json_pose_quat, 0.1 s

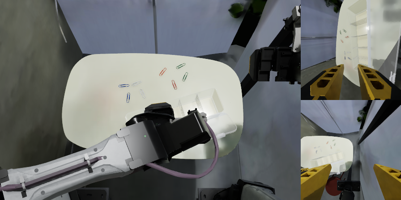R 272 -267 301, 47 2 -88, 1 -100 -2, 94. L 197 -21 162, 58 -7 -81, -81 -16 -56, 29. Camera 1 -2 853, 33 1 -94, 0 -100 -1
{"right": {"position": [0.272, -0.267, 0.301], "rotation": [0.009, -0.970, -0.001, -0.244], "gripper": 0.094}, "left": {"position": [0.197, -0.021, 0.162], "rotation": [0.170, -0.718, 0.626, -0.253], "gripper": 0.029}}

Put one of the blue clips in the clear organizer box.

{"right": {"position": [0.272, -0.267, 0.302]}, "left": {"position": [0.218, -0.001, 0.157], "rotation": [0.127, -0.709, 0.660, -0.215], "gripper": 0.030}}
